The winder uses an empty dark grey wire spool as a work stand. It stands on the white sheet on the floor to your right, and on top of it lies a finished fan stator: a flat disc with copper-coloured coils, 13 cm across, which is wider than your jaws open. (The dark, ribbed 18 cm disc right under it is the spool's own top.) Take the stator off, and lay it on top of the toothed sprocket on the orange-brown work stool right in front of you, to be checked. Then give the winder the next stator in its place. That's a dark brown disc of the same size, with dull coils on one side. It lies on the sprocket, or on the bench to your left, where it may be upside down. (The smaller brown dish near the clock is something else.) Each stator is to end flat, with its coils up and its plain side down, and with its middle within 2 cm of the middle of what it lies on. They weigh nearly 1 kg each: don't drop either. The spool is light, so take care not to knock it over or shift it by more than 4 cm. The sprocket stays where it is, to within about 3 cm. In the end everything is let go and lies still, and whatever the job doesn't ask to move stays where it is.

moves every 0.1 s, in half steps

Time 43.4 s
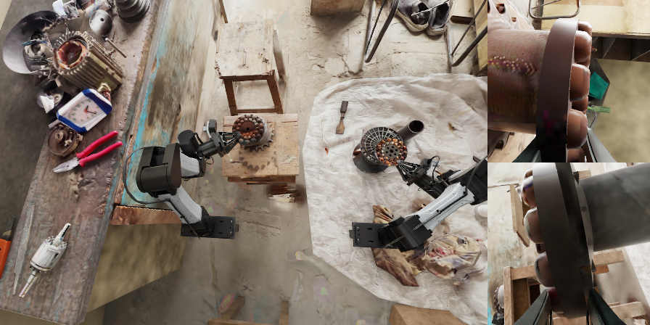C572 R620789322436511576498599484026 L457715337590514540513401506025

R500500500500500500475 L500500500500500500475
R500500500500500500476 L500500500500500500476
R502500500500500500476 L500500500500500500476
hold
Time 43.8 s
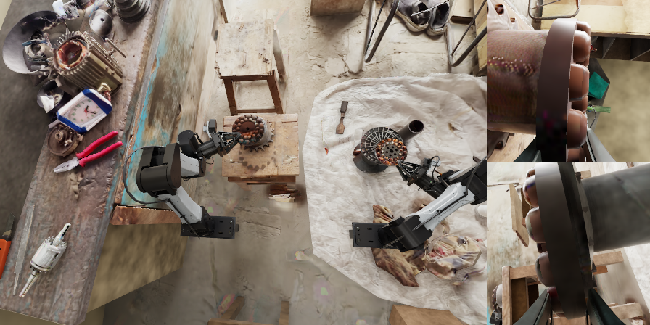C572 R620788322436511576500599485025 L457715337590514540513401506025

hold
R500500502498500502526
R500500502498500502526
R503500505500500500523
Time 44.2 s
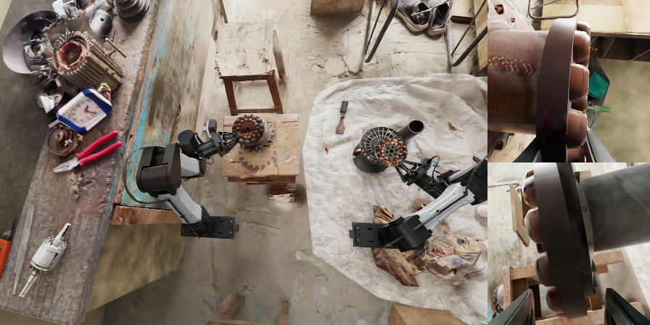C572 R620788322436511576499599484049 L457715337590514540513401505025

R508498510503500494500
R512498514504500491500
R513498517504500491500
R517494519506500487500
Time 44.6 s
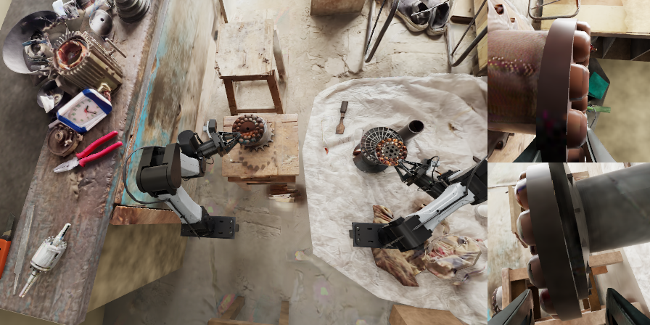C572 R620790322436512576499599483050 L457715337590514540513401505025

R526488523509500483500
R525486521509500485500
R523482520508500487500
R521480518506498489500
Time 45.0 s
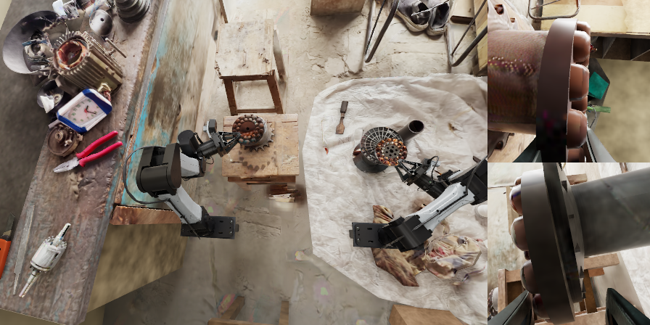C572 R621791322437513577501599484050 L457715337590514540513401505025

R521478518506498489500
R521478518506498489500
R521478518508498489500
R517482517506498489500
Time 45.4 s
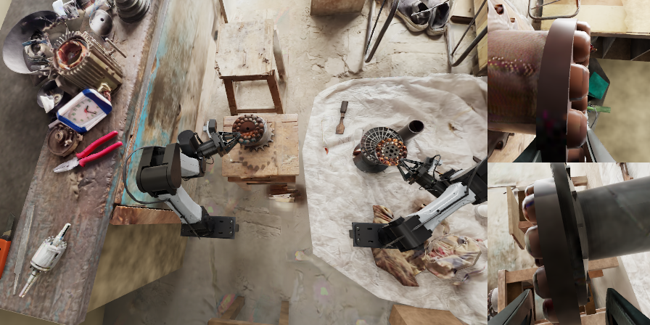C572 R623789324437513577503599485050 L457715337590514540513401505025

R510490512505498493500
R499496506
R494502499
R494504497
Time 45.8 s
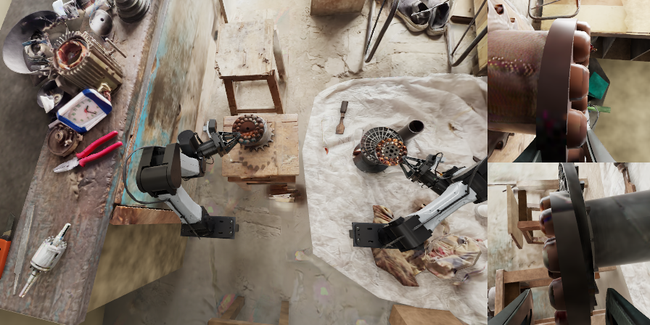C572 R624788325437514576506599487050 L457715337590514540513401505025

R494504497
R494504497
R494504497
R496504497
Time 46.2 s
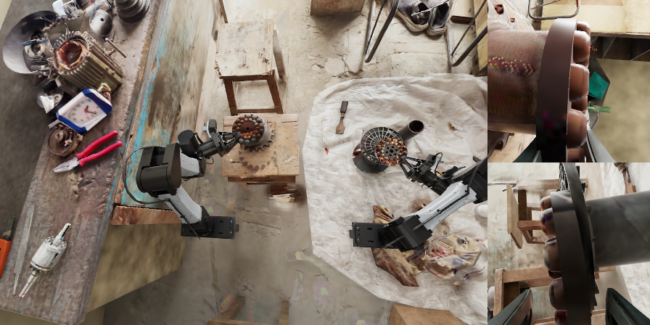C572 R624787325437514576507599488050 L457715337590514540513401505025

R496504497
R496504497
R495506495
R495506495
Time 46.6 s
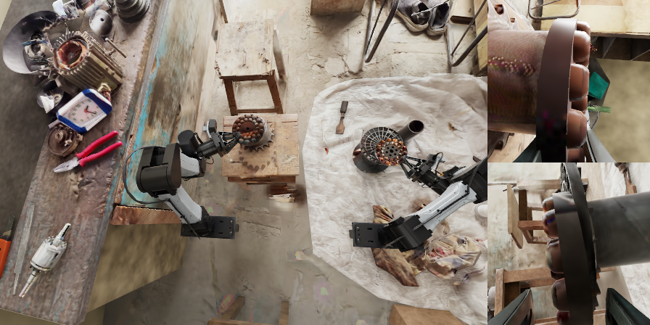C572 R624787325437514576507599488050 L457715337590514540513401505025

R491506496
R486506497
R490504500500502502460
R493502503500502500460
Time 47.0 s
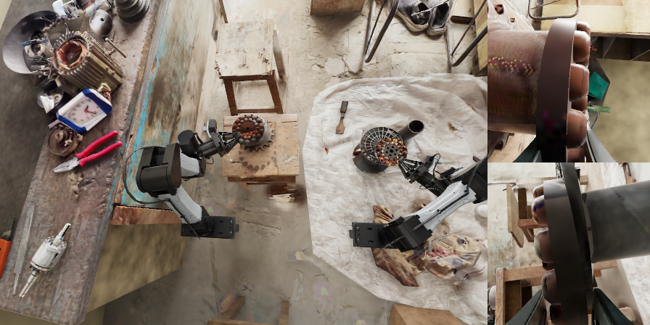C572 R622788324437513576505599487029 L457715337590514540513401505025

R503498507502502498468
R505498507500502498477
R505498507498500498477
R505498507498500498477
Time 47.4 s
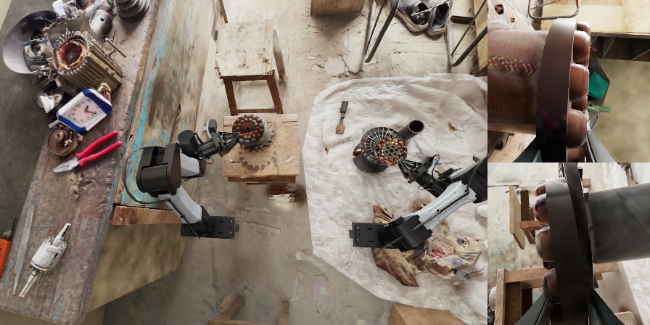C572 R621788324438512578505599489025 L457715337590514540513401505025

R510462510498500500490 L502464500504500499490
R514426513500502502490 L504428501511502498490
R517378515501504504490 L504388503516502499490
R523338520505508507478 L503360505525504498478
